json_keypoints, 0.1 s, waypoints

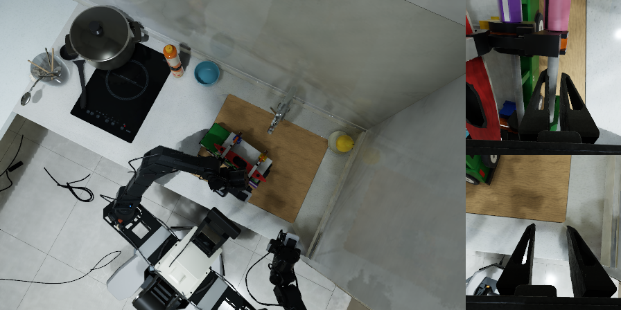R 297 -202 202, 67 25 -70, 34 -94 -1, 30. L 322 70 164, 25 -17 -95, -97 -7 -24, 9. Camera 237 8 1458, 12 10 -99, 65 -76 1
{"right": {"points": [216.6, -232.1, 285.9, 288.2, -178.5, 202.1, 305.1, -225.7, 201.4]}, "left": {"points": [292.0, 90.3, 278.0, 307.4, 68.9, 160.0, 336.0, 70.9, 167.0]}}

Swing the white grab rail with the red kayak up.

{"right": {"points": [216.4, -232.0, 285.8, 288.2, -178.2, 202.1, 305.2, -225.8, 201.4]}, "left": {"points": [296.8, 89.8, 276.0, 317.1, 69.3, 159.0, 336.4, 70.7, 163.9]}}
